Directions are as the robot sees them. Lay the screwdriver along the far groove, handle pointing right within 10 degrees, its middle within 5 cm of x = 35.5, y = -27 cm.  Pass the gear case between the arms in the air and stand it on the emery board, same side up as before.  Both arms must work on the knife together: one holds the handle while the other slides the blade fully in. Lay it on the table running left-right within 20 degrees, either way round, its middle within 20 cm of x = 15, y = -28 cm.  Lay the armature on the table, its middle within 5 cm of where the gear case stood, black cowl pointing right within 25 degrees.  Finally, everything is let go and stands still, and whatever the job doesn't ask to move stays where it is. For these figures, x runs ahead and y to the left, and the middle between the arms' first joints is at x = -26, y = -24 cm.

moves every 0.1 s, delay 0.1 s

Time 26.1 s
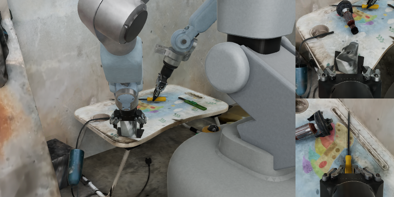C521 R510643615464592513505488599021e601508613 L485641528498581559600500503079e486520417

R509474500 L500474485
R498488495 L502480491
R497497494 L502485493
R497498498 L501488494
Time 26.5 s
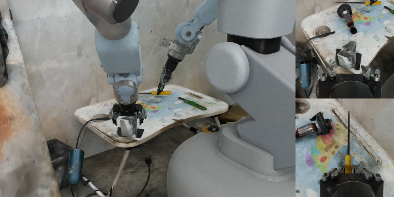C521 R514637616465593513505488599021e606503616 L485634523498581558600500503079e483512413

R497498499e493494501 L500490496
R497498499e492493501 L500491498
R498498500 L500491498
L500492498
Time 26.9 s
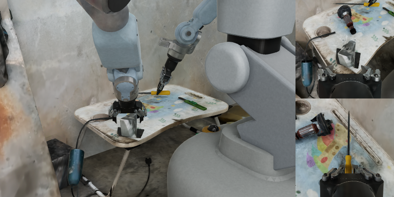C521 R513636615464592513505488599021e604502617 L486630520498581558600500503079e481506412

L500492497
L500493498
L500496500
L500498502
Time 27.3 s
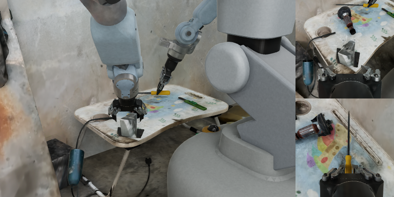C521 R513636615464592513505488599021e604502617 L486628518498581558600500503079e480503411

L499498502
L499498502
L499498502
hold
hold
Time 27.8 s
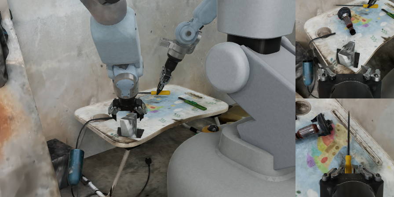C521 R513636615464592513505488599021e604501617 L486628519498581559600500503079e480504411

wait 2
R495501507502494500490 L501497510499498502500
R490502513503487501490 L502494520499496504500
R486502522505484501490 L507490533501496505500
R487503527506482501490 L506490535500495506500
R486503526505481501490 L507492536500495506496
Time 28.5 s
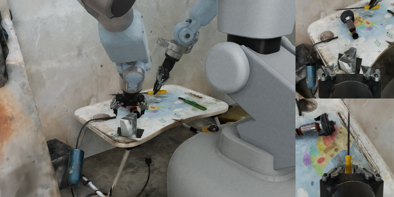C521 R509637618460591509485484598021e600500616 L486626526489582556599507509079e483511413

R487503528506481501490 L507493536501495506500
R487503529506482501490 L507496535500495506495
R486503527506482501490e487509493 L507498535500495506500
R487506528506482501490e487516490 L507500536500495506500
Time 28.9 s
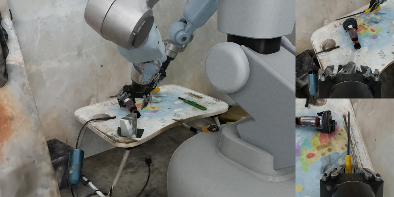C521 R502638626456590503458477588021e592500614 L487624539477581554597517517075e490526419

R487510527505482502490 L505504534499495506500e511535533
R492515520504489501490 L505506534499495506495e508531537
R499519516503496500490 L504507534499495507495
R502514507501499499514 L507509534499495506495
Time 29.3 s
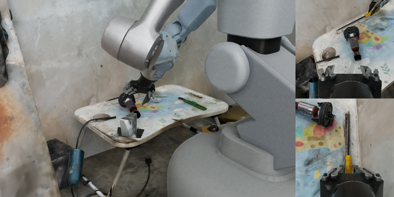C521 R497642633454589499442471576021e587506609 L489625552465578551594526524072e496540431

R503506504501500499514 L507510533499495506500e512525540
R502501504501500499513 L504510532499495507500e507520543
R503501502500500499505e506505501 L504509533499496507500
R509492501e516494510 L505510533499495506495
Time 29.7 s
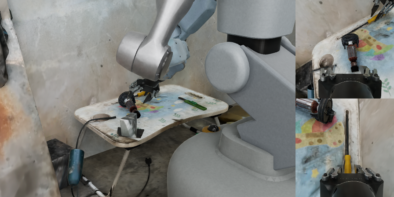C521 R497644634454589499441471575033e586508608 L491628565454575547588535531069e502551446

R515482501499503500500 L504510532499495506495
R521477496499506500500 L503507519499497504500e498505531
R521477486498509501500 L501504506e484496517
R525487476496513500500 L497500502
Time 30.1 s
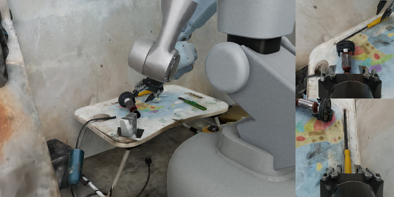C521 R504637636455589502447471580034e595503614 L493631575447573544584540536064e507556459

R525493473495516500500
R524497472495516501500
R523498473495517501500e538508503 Le483493508
R524499474495518500500e537512500 Le479491510
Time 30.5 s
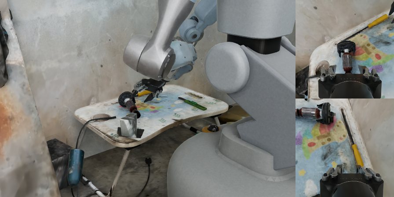C521 R515635628456589509468475591034e608499618 L493631575447573543584540536064e504555461

R522498474495518501500 L498498502
R521498476495517501505
R522499477495517501505 L501502498
R521498478496518501505 Le481491510
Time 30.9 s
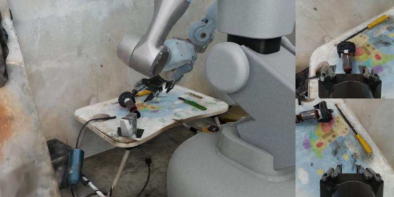C521 R525635620459590515495481598036e621503617 L492631575446572544584541535064e499553463

R521498478496518500500 Le478489512
R520498477495517501500 L498498501
R520497479496517501500
R522498480496518501500 L501502498
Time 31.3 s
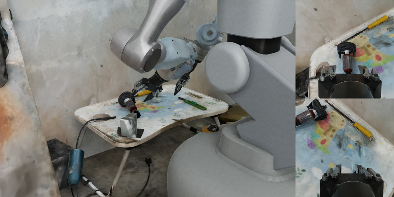C521 R535635613464591521522487597039e630508615 L492630575446572544584541535064e495551466

R520498479496518501500 Le484491509
R521498481496518501500 Le483490511
R520497481496518501500 L497498501
R521497481496518501505
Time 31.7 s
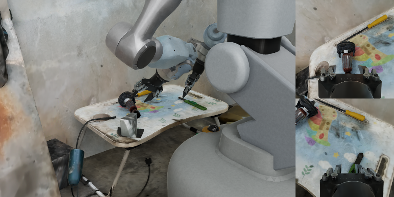C521 R544635606469592524544491589039e637512612 L492631575446572544584541535064e492549468

R521497480496518501505e521515486 L501501498
R520498482496517501505e521514486 L501501498e489493507
R517498484497514502500 Le488492509
R513497489498511501500 L498498502
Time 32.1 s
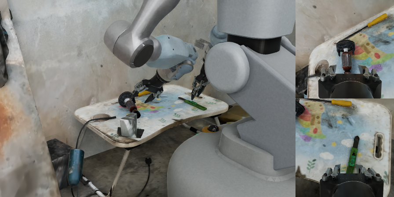C521 R555635598477594526568497573043e644517608 L492631575447572544584541536064e491548469

R506498494499506501500
R502497497500504501500
R505497498500505501500
R505498497499505501500 Le491494507
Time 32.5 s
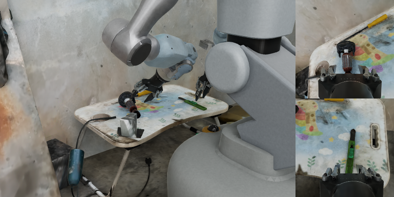C521 R559635594479594526575498566044e646518606 L492631575446572544584541535064e489547470

R504498498500505501500 Le491494507
R503497499500504501500
R503498497500504501500
R503498499500504501500
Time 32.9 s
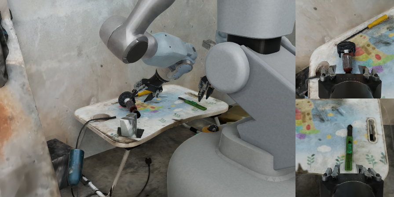C521 R562635592481595526580499560044e648519605 L492631575446572544584541535064e487546471

R502498498500503501500
R499497502
R498498503 Le495496504
R497498504 Le495496504
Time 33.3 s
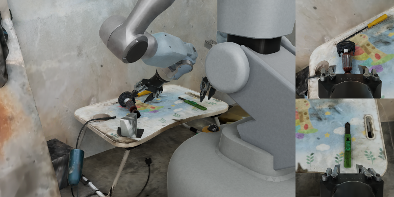C521 R563635591482595526582499557044e649520604 L492631575447572544584541535064e487546471

R497498504
R497497504
R497497504
R498498503
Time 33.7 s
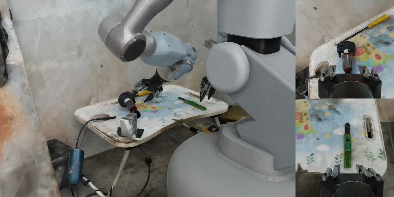C521 R563635591482595527582500557044e649520604 L492631575446572544584541535064e486545472

R499499501
R499500501
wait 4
R500509500 L495508504
R500518500 L490515509
